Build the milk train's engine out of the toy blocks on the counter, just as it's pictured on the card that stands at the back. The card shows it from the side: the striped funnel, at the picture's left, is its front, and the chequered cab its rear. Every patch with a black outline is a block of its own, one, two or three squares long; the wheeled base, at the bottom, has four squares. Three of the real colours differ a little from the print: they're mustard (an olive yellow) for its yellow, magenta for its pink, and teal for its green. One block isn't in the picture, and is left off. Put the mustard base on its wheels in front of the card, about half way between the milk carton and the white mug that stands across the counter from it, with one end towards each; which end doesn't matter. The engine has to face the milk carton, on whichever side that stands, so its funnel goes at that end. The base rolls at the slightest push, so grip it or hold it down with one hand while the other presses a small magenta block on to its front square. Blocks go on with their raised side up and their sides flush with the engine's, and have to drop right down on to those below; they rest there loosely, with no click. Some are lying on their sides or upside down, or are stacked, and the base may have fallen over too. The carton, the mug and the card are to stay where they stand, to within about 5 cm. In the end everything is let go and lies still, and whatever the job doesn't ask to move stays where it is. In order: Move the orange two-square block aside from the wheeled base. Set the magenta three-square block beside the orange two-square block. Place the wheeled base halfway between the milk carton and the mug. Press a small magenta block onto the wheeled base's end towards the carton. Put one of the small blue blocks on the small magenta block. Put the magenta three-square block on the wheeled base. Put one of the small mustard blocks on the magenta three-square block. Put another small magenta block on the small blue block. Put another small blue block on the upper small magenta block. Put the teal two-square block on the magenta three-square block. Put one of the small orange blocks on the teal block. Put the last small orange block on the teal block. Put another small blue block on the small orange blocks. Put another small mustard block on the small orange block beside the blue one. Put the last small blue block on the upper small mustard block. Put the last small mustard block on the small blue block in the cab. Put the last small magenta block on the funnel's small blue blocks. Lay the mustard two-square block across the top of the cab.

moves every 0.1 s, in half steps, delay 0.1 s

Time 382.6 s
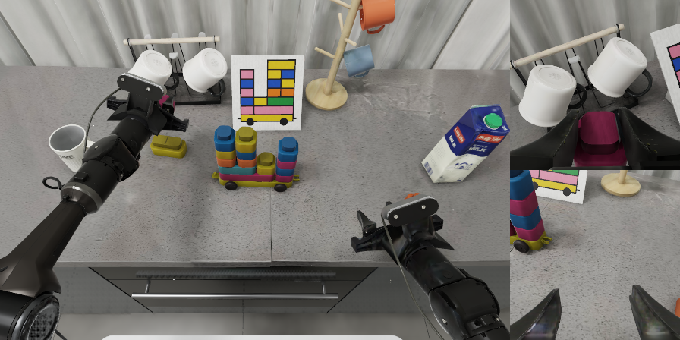C557 R560642320482549585596491525059 L453626380511530595596521482026

R491490520508504518500 L527434500510488509490
R491490520508502518500 L524434494510488509490
R491490520508502518500 L531430489510486509490
R491490520508504518500 L542424488512486509490
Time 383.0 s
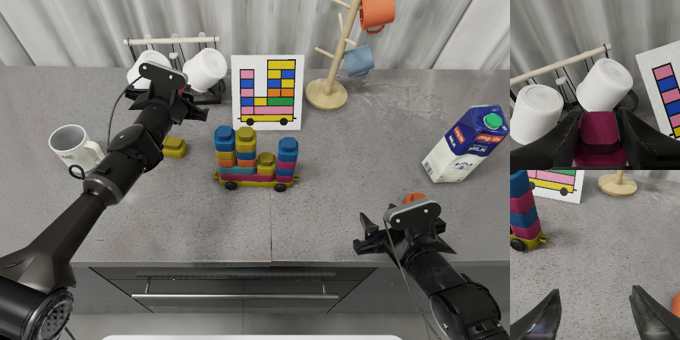C557 R561643319482548586597491524059 L463620382510528596596522484026

R490488522508504518500 L526434486510488509490
R490488522508504518500 L524438479509488506490
R491488520508504516500 L529436474509486504490
R493490521506504516500 L538432470510484502490
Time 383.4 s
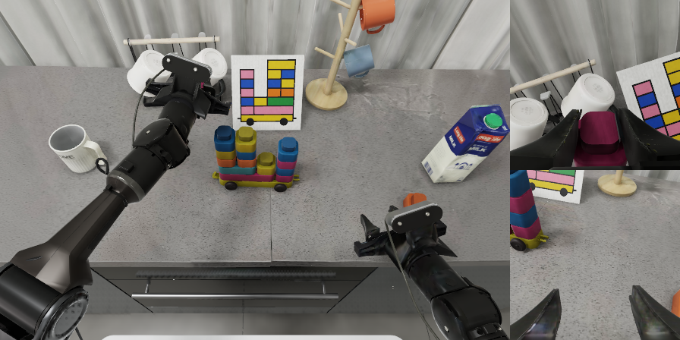C557 R561643319483547587597491524059 L474616381508527596597521486026

R490488522506504518500 L523438473510486502490
R490488522506504518500 L520440468508486502490
R490490522506504518500 L526440461508486502490
R491490520506504518500 L531438456506484499490
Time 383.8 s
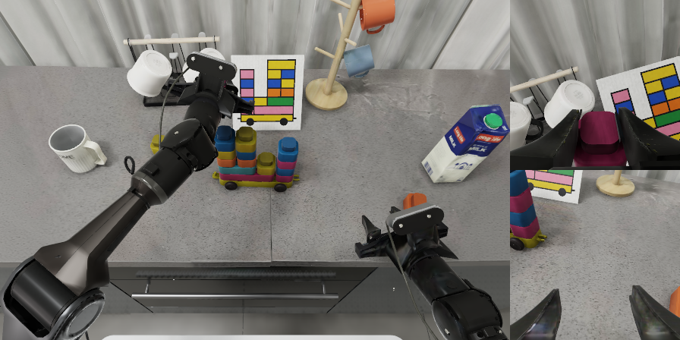C557 R562643318483547587597491523059 L485613378508527596597518487026

R491490520506504518500 L542440446507486498490
R490490522506502516500 L539444442507486496490
R490490522506502516500 L533446440509484496490
R490488524506502518500 L506446458511484498490
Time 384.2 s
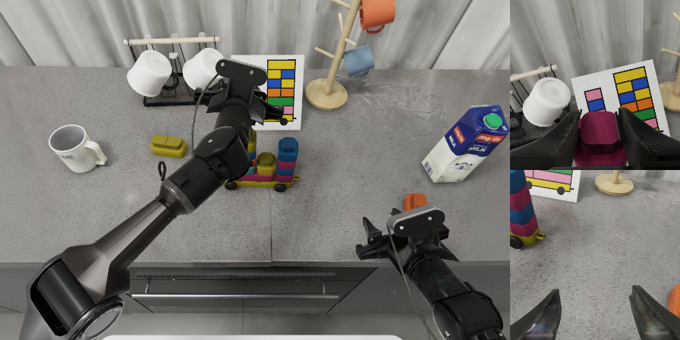C557 R563644318484547587597490523059 L499612370508530595598512487026

R488490522506504518500 L502448457510484500490
R490492522504504517500 L506448450513484499490
R490494522504504517500 L512450443511482497490
R488492522504502517500 L501446453513484499490
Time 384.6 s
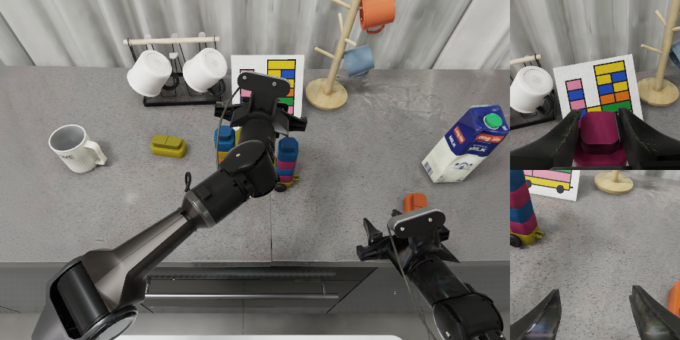C557 R563644318484547587597491523059 L509614363508533594599507489026

R488492522502502517500 L499450454513484499490
R488492522502504517500 L497452452513484497490
R490492522502504517500 L498454450513482497490
R488492522502504517500 L495452453513484497490
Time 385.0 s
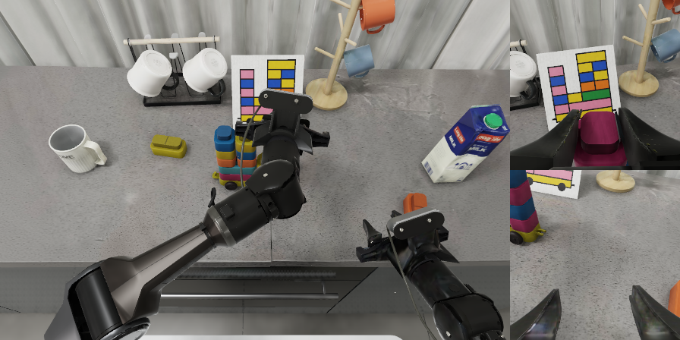C557 R563645317484548586597491523059 L517616355509536593599502490026

R488492522502504517500 L482458473513484499490
R488490522504504517500 L469462490514484501490
R487490521504504517500 L463464499514484501490
R486490523504502517500 L463464501514484503490
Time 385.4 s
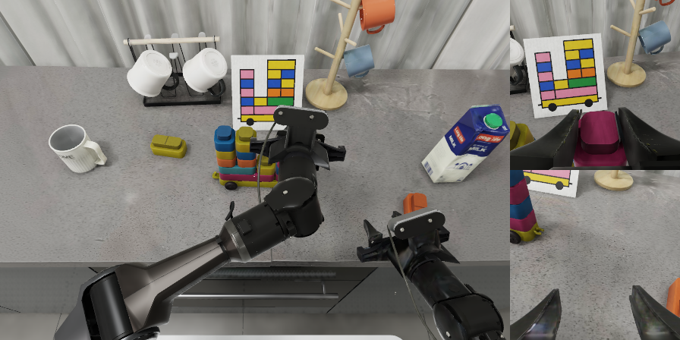C557 R563645317484548587597492522059 L522619351509538592600498491026

R487488519504502515500 L461464499513484505490
R490490516503500511500 L461462499513486505490
R495492511502502507500 L461460499513486505490
R498494508 L461458499513486505490
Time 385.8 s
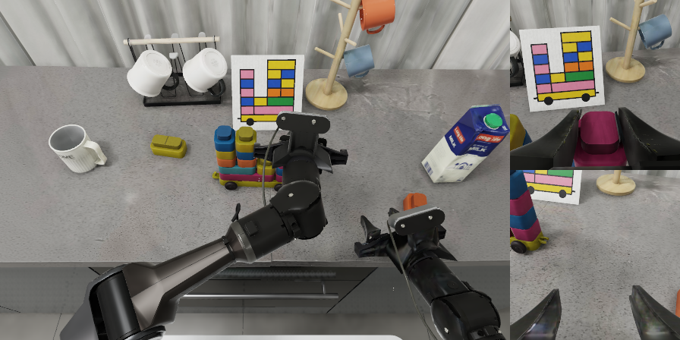C557 R561644319482546587597497522059 L523623351509540591600497492026

R499494504 L461460501515486506490
L459456500515486506490
L455448499515488506490
L454444501517488506490
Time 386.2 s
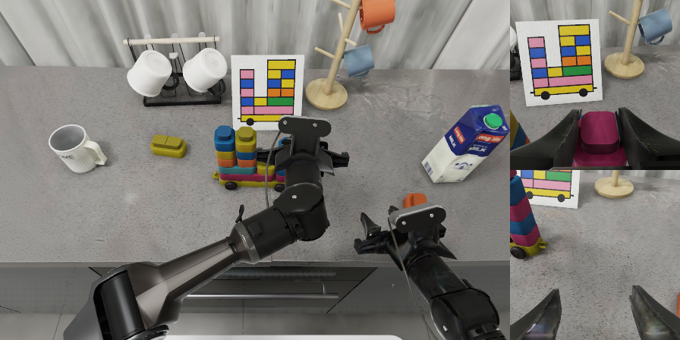C557 R562643320483545588598498521059 L524625351509541591600496492026

L454444501517488506490
L454440501517488506490
L454440501519488507490
L456442502517490506490
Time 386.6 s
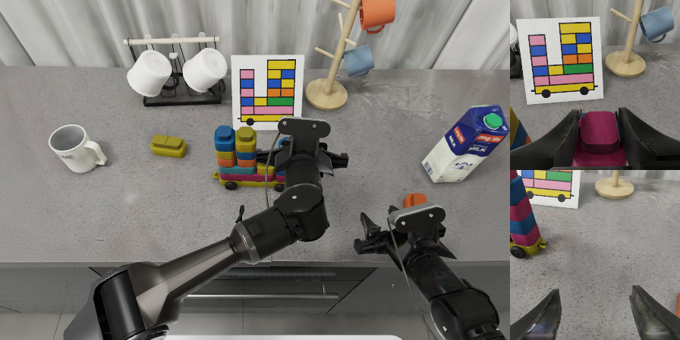C557 R562643320483545588598497521059 L523625350507541591600497494026

L467448502515492506490
L479466503511494505490
L491482504507496504490
L497492503
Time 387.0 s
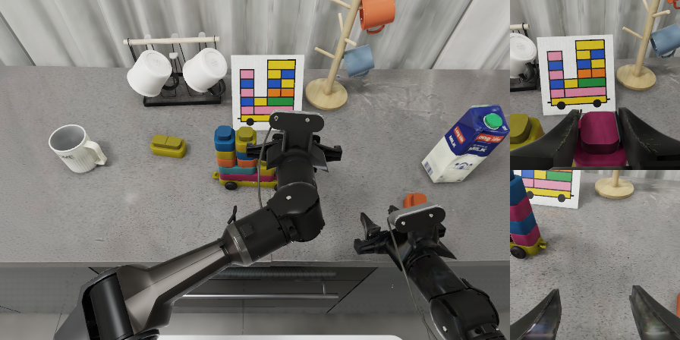C557 R562643320483545588598497521059 L518619351503536593600499497026

L501496502
hold
hold
hold
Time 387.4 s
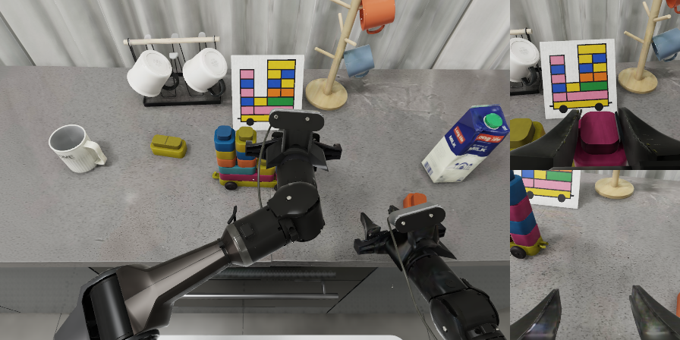C557 R562643320483545588598497521059 L518618351503535594600499497026

hold
L502504500
L502504500
R496502499496502507505 L505512495496506501490
R492502500490502514505 L510520492494512501490
R484504500484506523500 L519534482486524499490
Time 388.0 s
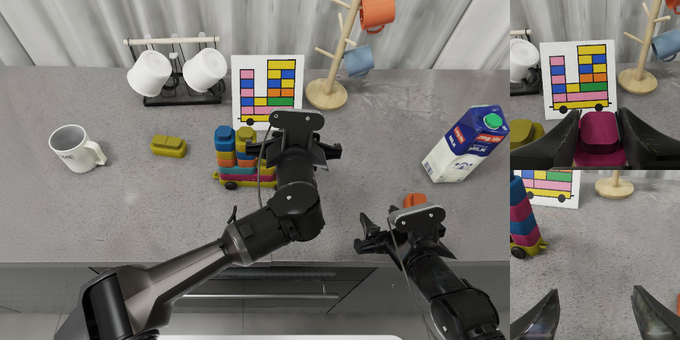C557 R561643320482545587598499520063 L519619351504535594600500496026

R477506501478506532500 L523542473481532493490
R473508500475510537500 L524544463476536488490
R467508498473508537500 L521546456475538484490
R464508495472510540500 L519544447474538479490
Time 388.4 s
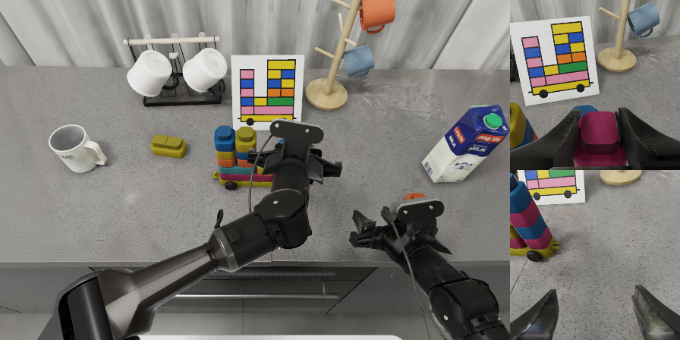C557 R557644320477552582597519515063 L522626345521545587598496478026

R463508493470510540500 L521542439475540475490
R459506490470508540500 L521536431475538469490
R457504490468508539500 L520532427474538465490
R454504487468508539500 L515526421475534461490
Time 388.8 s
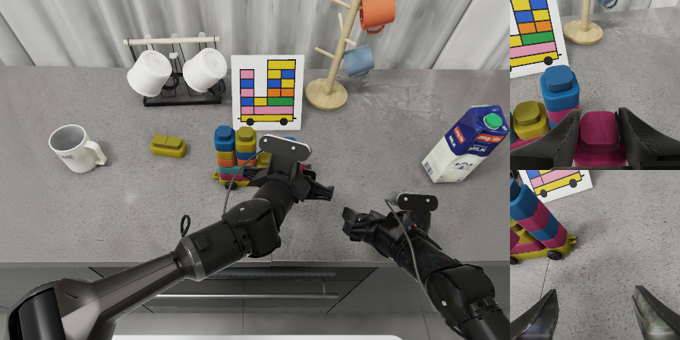C557 R551644320470559575591540505063 L523633335542551575590482461026

R452502484466508539500 L512520418475532457490
R451500482466506539500 L505512419474528453490
R449498479464506539500 L501506420475526449490
R444496476462504538500 L492498424476520445490
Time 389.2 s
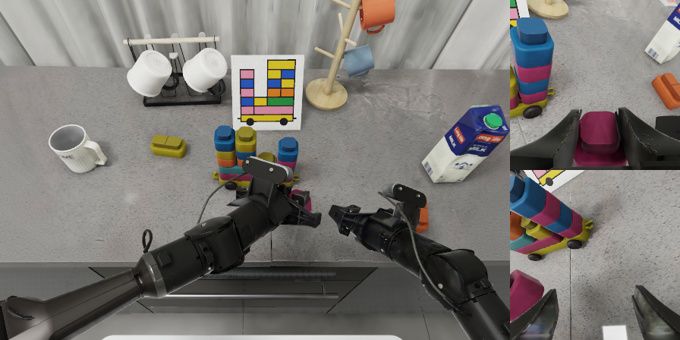C557 R544644319461565566581557492063 L521636322562550561579463451026

R443496474462504538500 L486492429477514441490
R442494469460502538500 L476484437477508435490
R440490467460502538500 L468478445477502433490
R439486464458502537500 L457474459480496431490
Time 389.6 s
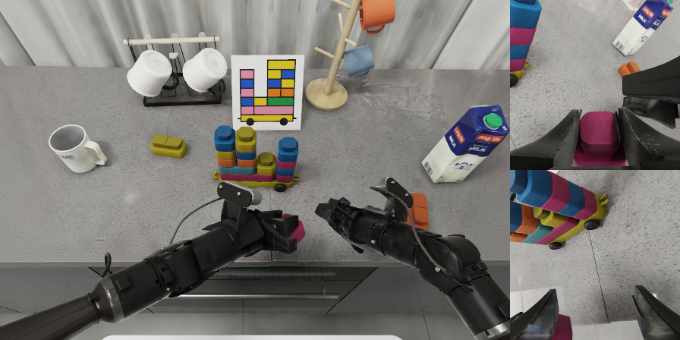C557 R536643317451568555569569477063 L515637311576538553564442450026

R437484462458500537500 L449472471485490435490
R436482458457498535500 L446472485488486439490
R435480455457496535500 L444472493491482442490
R434476451455496534500 L464482506492484459490
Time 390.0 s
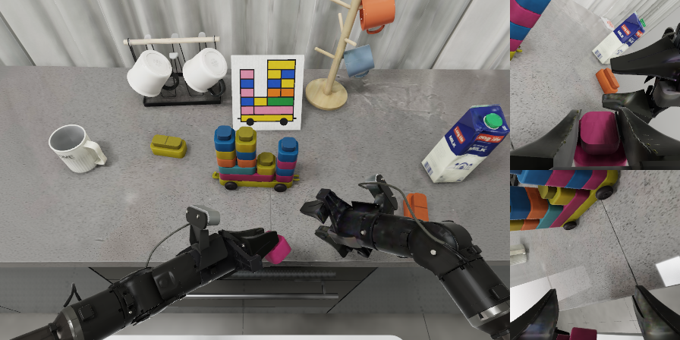C557 R527640314441568543556573461063 L506636304582522553550427454026

R434472449454494536500 L480490514492488473490
R435470445453494534500 L493492521490490481490
R440470444455492532500 L497494520492490484490
R455474450463492524500 L500494518492492484490
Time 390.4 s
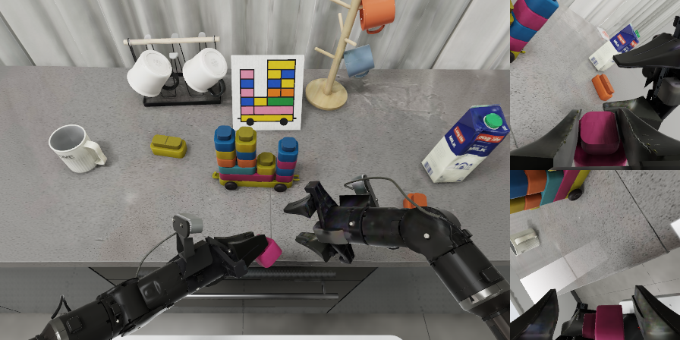C557 R518636310431566530544571445063 L503637303581519555548425455026

R460476451468490521500 L500494518491492486490
R464476452471488520500 L500494518489490485490
R466476453471488518500 L500494518489492485490
R468478453473488516500 L499492520492492484490
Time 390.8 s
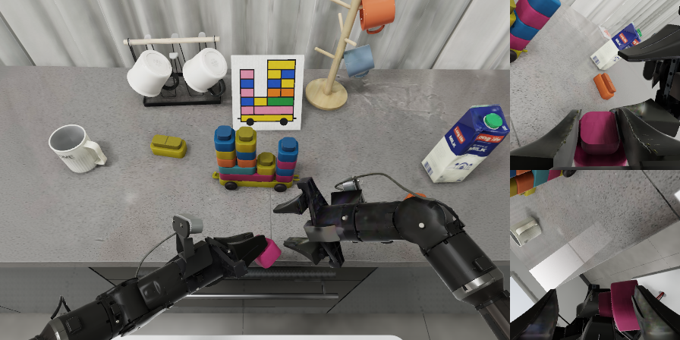C557 R514634308427564522539566436063 L503638303581521555549425456026

R474480455478490515500 L502490519492492482490
R476482455478490515500 L504490515494492484490
R476480455478488513500 L503494513493494486490
R474480453476486513500 L500498510496496493490
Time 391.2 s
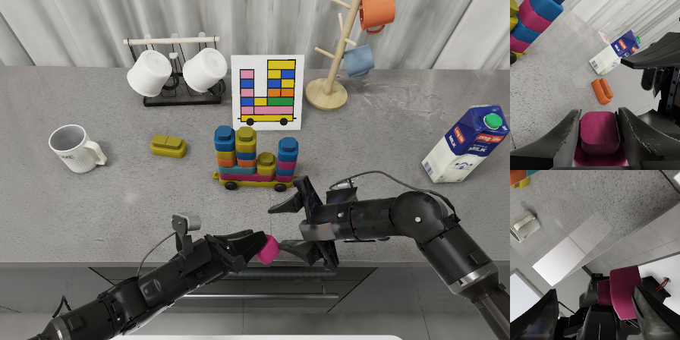C557 R511633306425564518537563432063 L503636305580518557546421459026

R474480453476486513500 L501498504
R480482456481488512500
R486482457485488511500
R489482460489488512500
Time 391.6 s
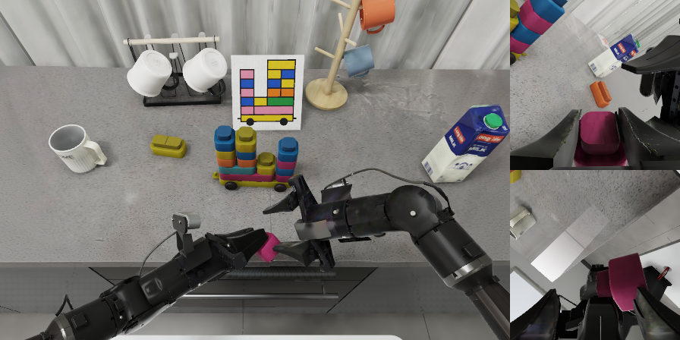C557 R510633305424563514537559429063 L503636305581517557545420460026

R489484460489488512500
R489484460489488510500
R489486460489488510500
R492488467492490508500
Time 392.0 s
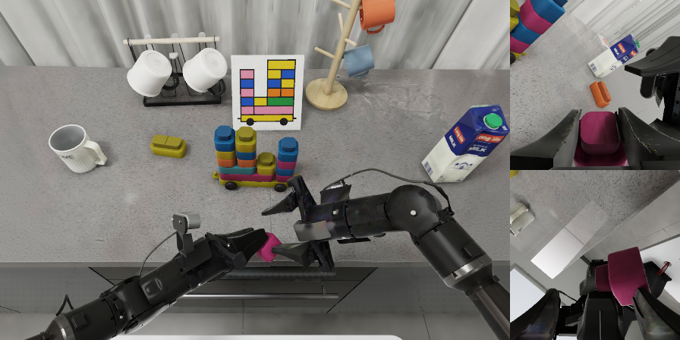C557 R509632303422562510537558428063 L503636305581517557545420460026

R495490476497494505500
R497494485
R500498492
R501502496
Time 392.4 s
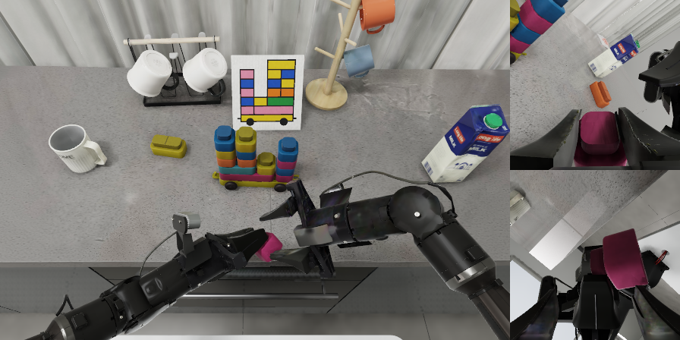C557 R508630301421560508537558428063 L503636305581517557545420460026

hold
hold
hold
hold
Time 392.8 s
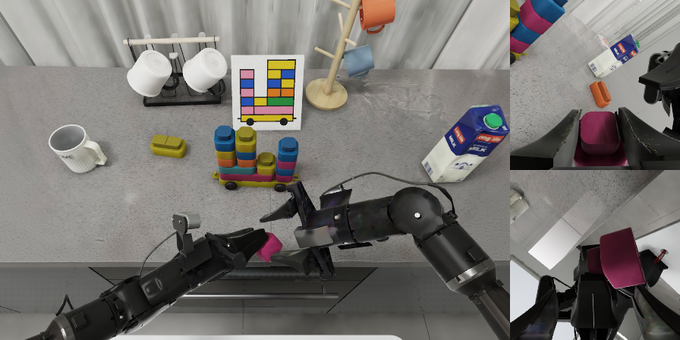C557 R508631301421560507537558428063 L503636305581517557545420460026

R507506506507500498500
R516512512514502493500
R528520521526502488500
R541526535535506484500
R551530543540506479500
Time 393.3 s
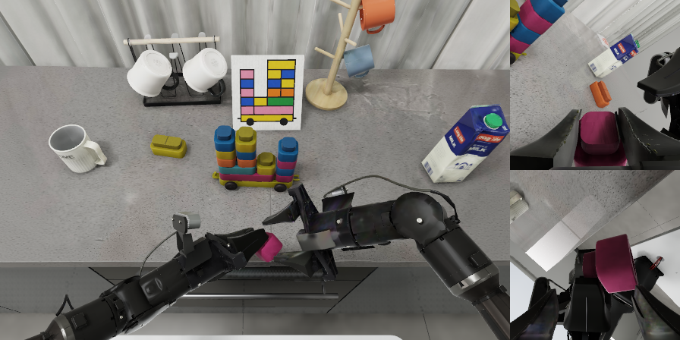C557 R511633301423563512541563434063 L503636305581517557545420460026

R555532546545508476500
R558530549545506474500
R560528550546506472500
R562524550546506470500
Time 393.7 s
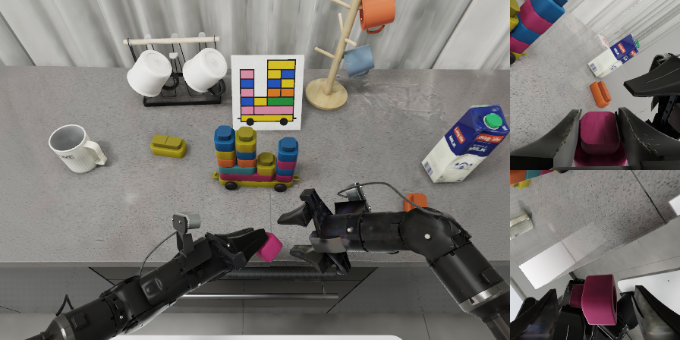C557 R519638306431567527548571448063 L503636305581517557545420460026

R562520550546506470500
R564518549547504468500 L514500503501502506490
R564514549547504468500 L527500507501506513490
R565512547547502466500 L546500513504508526490
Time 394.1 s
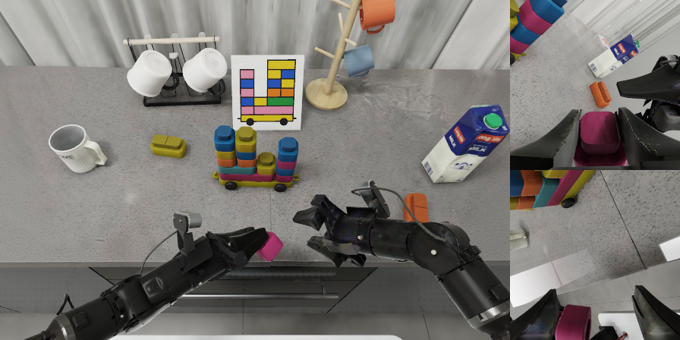C557 R527642310440568541559573465063 L505636306580518557546421460026

R567508547548502464500 L559502519504510536490
R567506545548502464500 L564502526506510543490
R566502543548502462500 L560500531511508546490
R566500543546502462500 L552496539513502546490
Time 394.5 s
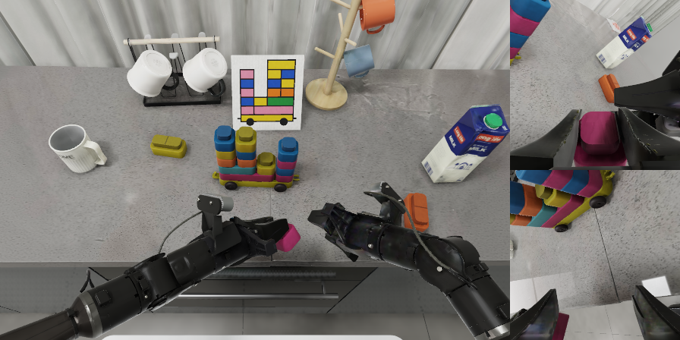C557 R536644313449567554571568481063 L515635312578533553559434454026

R566496543547500460500 L543490543515496547490
R564492540547500460500 L530484553518490545490
R563490538545500458500 L521476559520484544490
R561488537545498458500 L509466564523480543490
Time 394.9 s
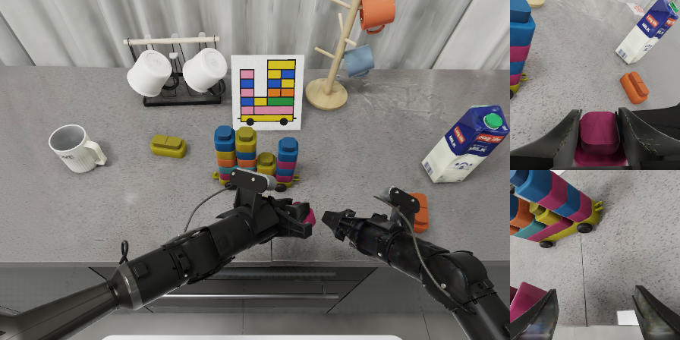C557 R543645316459564565582557496063 L523633321567546559574454451026

R561484537546498456500 L500458568525476541490
R557482535546498456500 L488448567528470538490
R556478532544498455500 L478440567530466536490
R555476530544496453500 L466430564532460530490
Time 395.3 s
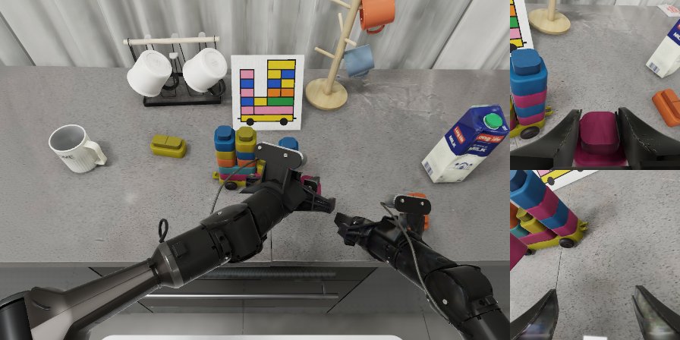C557 R551646317468559574591540508063 L527628333549549572587476457026

R553474529544496453500 L458422562533458526490
R547474526544494453500 L449418556532454522490
R544474523542494455500 L443414548530450520490
R533472525533496467500 L445430530523462514490
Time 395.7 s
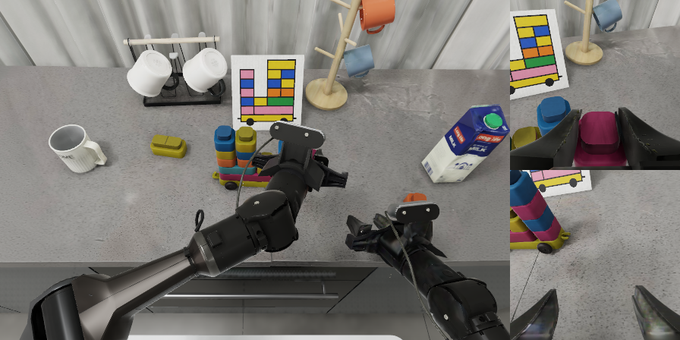C557 R557646318475553581597518518063 L526621343529543586596491472026

R530474522530498468500 L441436523522460512490
R528474521528498468500 L437436524522456510490
R522474520525498475500 L440440516520462509490
R516474520521500482500 L443458513515472506490
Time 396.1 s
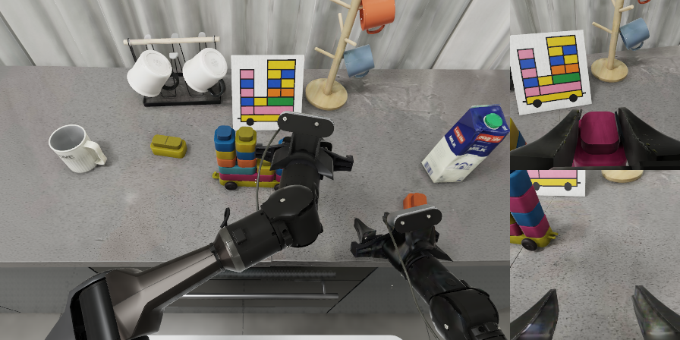C557 R560646318480550584598504521063 L525617347514538591599497486025

R511476521517500490500 L450470510511478505490
R509476521514502493500 L452474511509480504490
R509476521514502491500 L452474511511482505490
R509476521514502493500 L448470510511482505490
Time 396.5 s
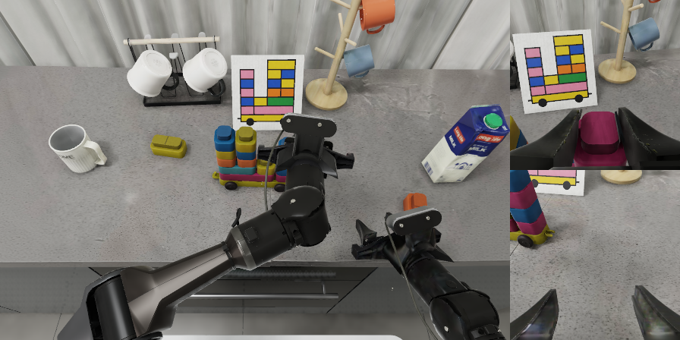C557 R560647317480550584598502522063 L526621348512539591599497488025

R509478521514502493500 L448466510511482505490
R507478520514500493500 L448468512511482507490
R508478518512500493500 L450470510511482507490
R508478518512502493500 L451464509511484505490
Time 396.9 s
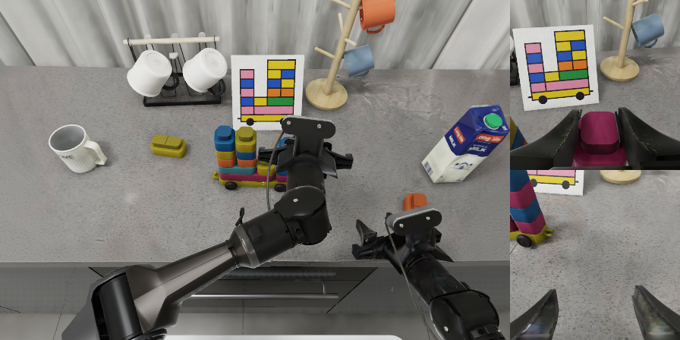C557 R560647317480550584597502522063 L525624350510539591599497490025

R509478521512502493500 L449456506513484505490
R508478518512502493500 L448450504513484505490
R503480515512500495500 L450450502513486505490
R502484511509500498500 L450450502513486505490
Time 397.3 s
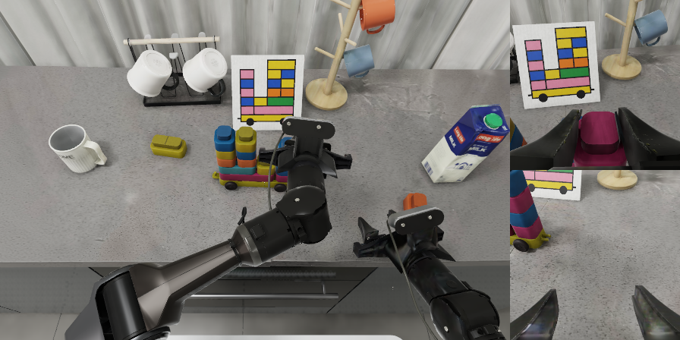C557 R562645319482546587598498521063 L525625350510540591600497491025

R499490506 L448448502513486505490
R497496503 L452454501512486503490
L461462499508488502490
L478480499504494501490
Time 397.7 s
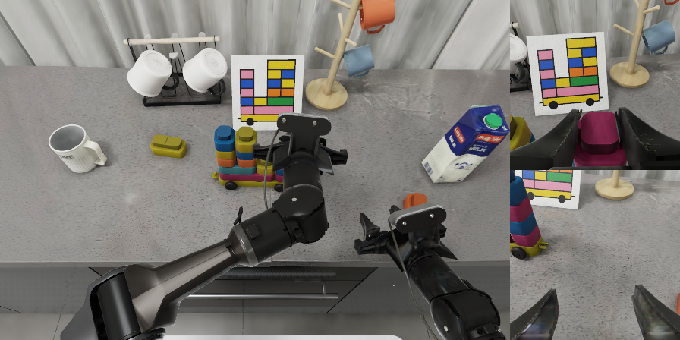C557 R562643320482544588598498521063 L520619351505535594600499495025

L490496500
hold
hold
hold
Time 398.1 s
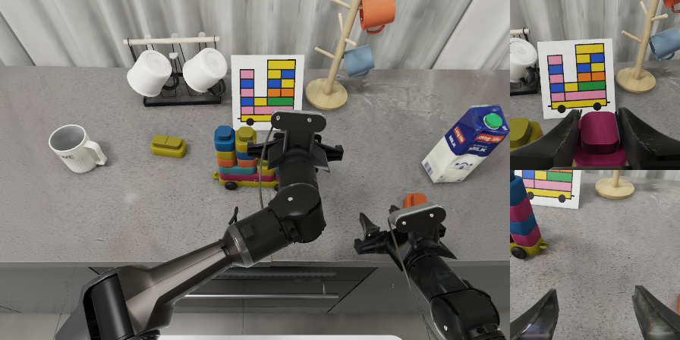C557 R562643320482544588598498521063 L519618350503535594600499497025

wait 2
L503510515
L502518527502500500490
L503524532
L508524527
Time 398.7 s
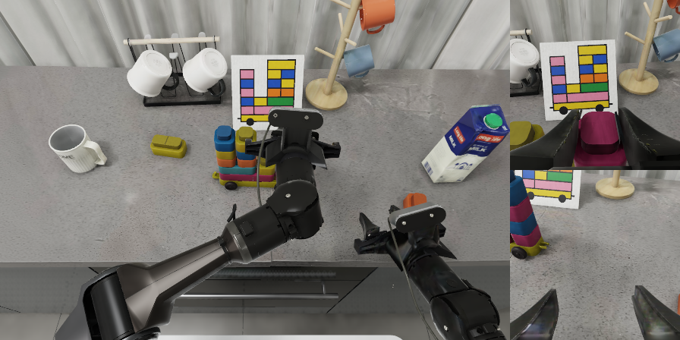C557 R562643320482544588598498521063 L517618353502534594600499498025

L513526522
L512524519500504498490
L512522519
L510520519
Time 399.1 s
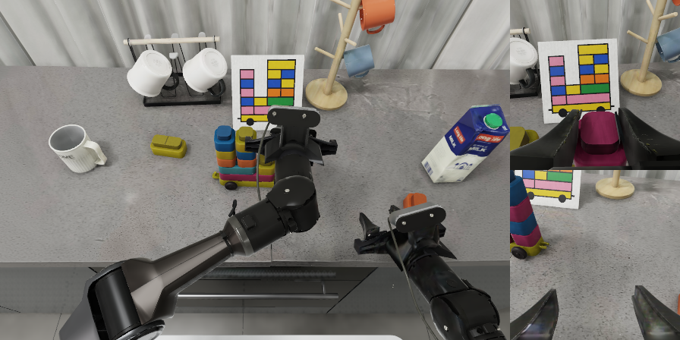C557 R562643320482544588598498521063 L518621356503533594600499497025

L509516514
L507520506
L506522501500502498490
L506518501
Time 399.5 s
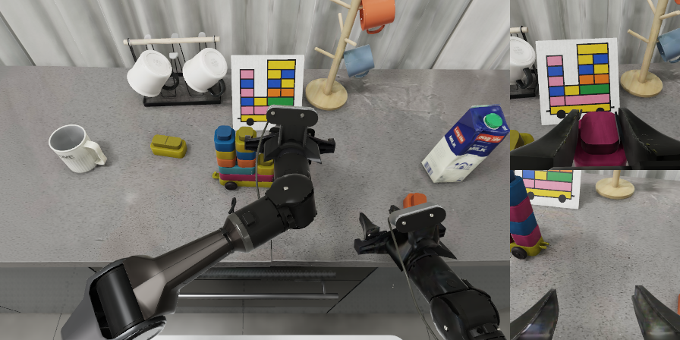C557 R562643320482544588598498521063 L518624358503533594600499497025

L506508499
L504500499
L504498499
L502496499
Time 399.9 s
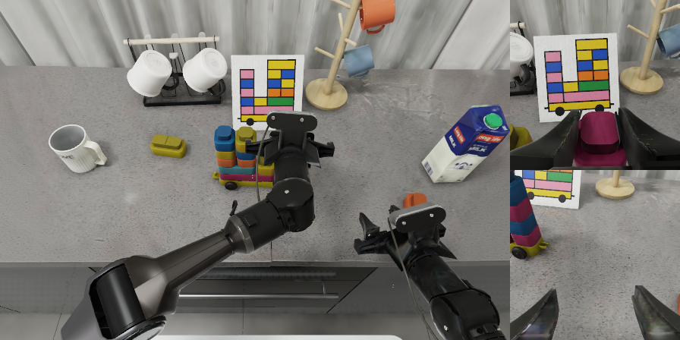C557 R562643320482544588598498521063 L518626358503533594600499497025

L502496499
L502496499
hold
hold
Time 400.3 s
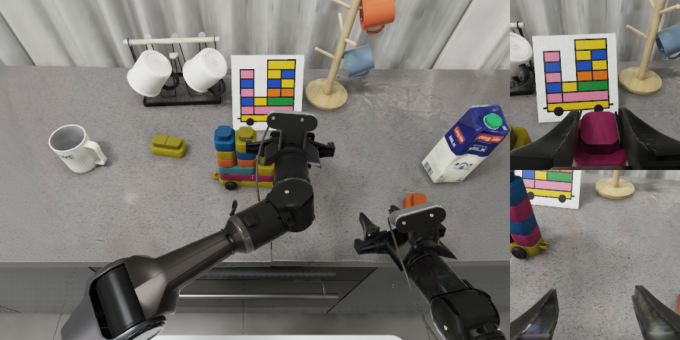C557 R562643320482544588598498521063 L518625358504533594600498497025

hold
L502504500
L505510503500500502490
L507516504
L507520504499502506490
L505524503499500504490
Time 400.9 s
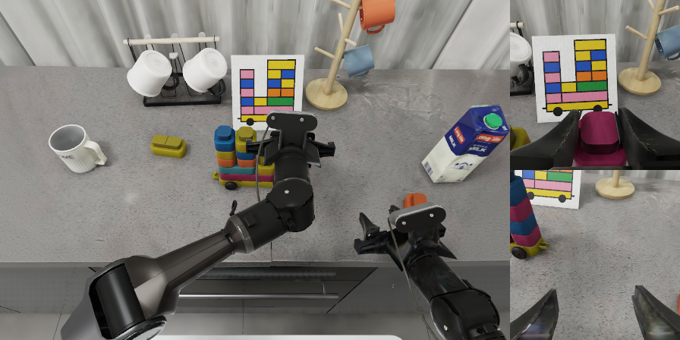C557 R562643320482544588598498521063 L518625358504533594600497497025

L503530503
L501528502
L501522502
L501516502
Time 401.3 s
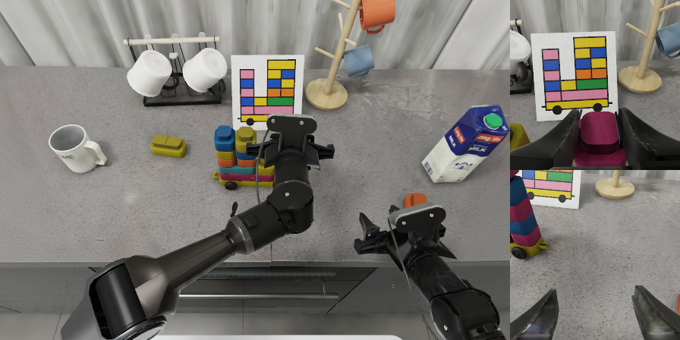C557 R562643320482544588598498521063 L519627358504533594600498496025

L501514502
L501514502
L501512502
L502510500
L502508500
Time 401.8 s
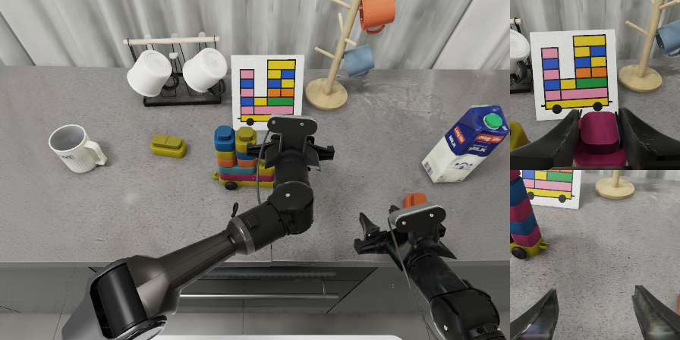C557 R562643320482544588598498521063 L519629358504533594600499496025

hold
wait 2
L498502500500500500521
L498502500500500500521
L500494500500500498516
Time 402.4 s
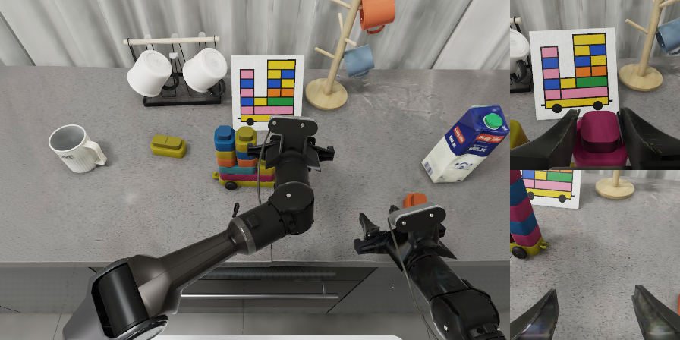C557 R562643320482544588598498521063 L519629358504533594600499496043

L500482500
L500464484
L498450465
L472462454495504505500
